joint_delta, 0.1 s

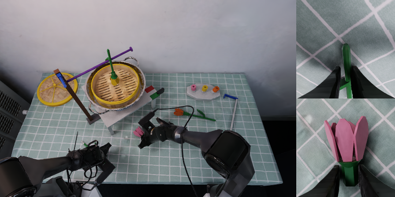R joints 48 107 -51 24 17 -20, 241 3 15, 16 36 -92, 72 -68 -14, 21. L joints -46 85 -21 24 33 64, 149 214 15, 17 17 -97, -75 66 -2, 13. Camera -17 -15 849, 50 1 -87, 1 -100 0

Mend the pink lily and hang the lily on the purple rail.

R500501500501499499479 L503502509501497501487
